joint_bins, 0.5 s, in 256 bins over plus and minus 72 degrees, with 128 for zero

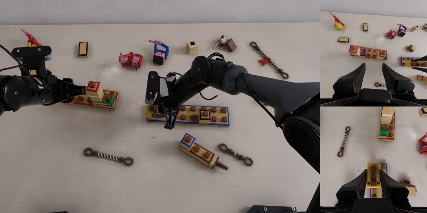R joints 24 116 -75 37 42 -78, 321 8 71, 3 50 -86, 100 -8 -1, 31. L joints -11 78 -48 -4 34 -4, 326 241 178, 54 -11 -84, -7 -99 8, 46. Camera -4 8 698, 47 -1 -88, -2 -100 0

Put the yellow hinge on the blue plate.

129 129 128 129 126 127 0 128 128 128 128 128 128 120
